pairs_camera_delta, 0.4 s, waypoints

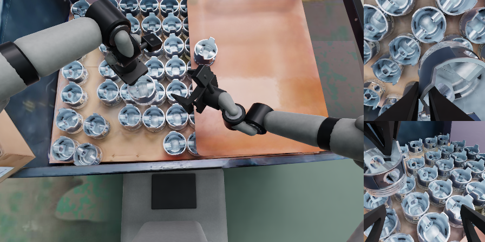R 2 -111 635, -79 -41 45, 54 -81 22, 89. L -144 -126 627, -2 23 97, 69 71 -16, 11. Camera 810, 2 -23 -97

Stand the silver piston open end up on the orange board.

R: position x=-39 y=+35 z=-23 rotation rx=+1.6 ry=-1.3 rz=-3.5 grip=+1 | L: position x=+7 y=-5 z=-3 rotation rx=-0.5 ry=-0.6 rz=-2.5 grip=-11
